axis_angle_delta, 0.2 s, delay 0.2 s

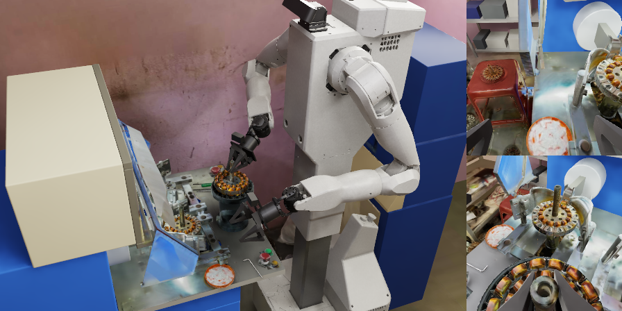R 375 -21 258, 77 47 -42, 53 -85 2, 17. L 447 251 213, 93 0 -37, 0 -100 0, 90. Camera 895 1433 1374, -28 -78 -56, -94 34 0

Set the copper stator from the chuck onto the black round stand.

right position: -0.3 0.0 -0.9; rotation: -0.09 0.92 0.39 1.3; gripper: 0.0
left position: 0.1 0.2 0.1; gripper: 8.9
